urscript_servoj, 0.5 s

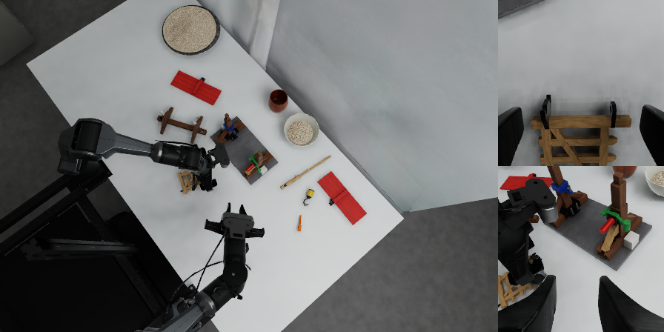R joints -1 75 -39 71 44 -86, 302 -162 204, 50 66 -56, 66 -71 -24, 32. L joints -44 121 -86 5 57 -26, 314 19 50, 9 -3 -100, -33 -94 0, 87. Camera 259 -277 1132, 16 20 -97, 77 -64 0
servoj([-0.0246, 1.3024, -0.6761, 1.2349, 0.7621, -1.5052]) # right
rq_move(174) # right
servoj([-0.7717, 2.1049, -1.5083, 0.0901, 1.0002, -0.4601]) # left
rq_move(32) # left

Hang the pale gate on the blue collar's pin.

rq_move(173) # right
servoj([-0.7685, 2.1292, -1.4904, 0.0896, 0.9603, -0.4595]) # left
rq_move(30) # left
